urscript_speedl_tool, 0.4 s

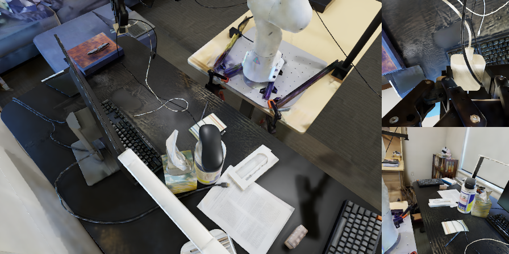R -256 565 779, -16 98 -7, 42 1 -91, 42. Camera 951, 0 85 53, 100 0 0

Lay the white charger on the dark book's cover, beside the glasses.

speedl(in_tool([-0.075, -0.123, -0.023, 0.01, -0.07, 0.18]), a=5)
rq_move(248)
